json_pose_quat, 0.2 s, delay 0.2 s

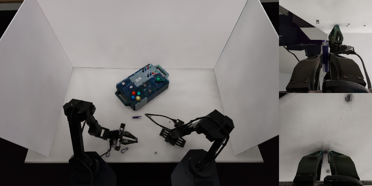R 155 -164 13, 6 11 -99, 51 85 13, 7. L 142 42 107, -18 -95 -26, 98 -18 -2, 12. Camera -127 5 1078, 51 0 -86, -3 -100 -2
{"right": {"position": [0.155, -0.164, 0.013], "rotation": [0.016, 0.265, 0.962, 0.061], "gripper": 0.007}, "left": {"position": [0.142, 0.042, 0.107], "rotation": [0.385, 0.605, 0.513, -0.472], "gripper": 0.012}}

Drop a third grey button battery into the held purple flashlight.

{"right": {"position": [0.152, -0.141, 0.043], "rotation": [0.013, 0.236, 0.970, 0.060], "gripper": 0.003}, "left": {"gripper": 0.000}}
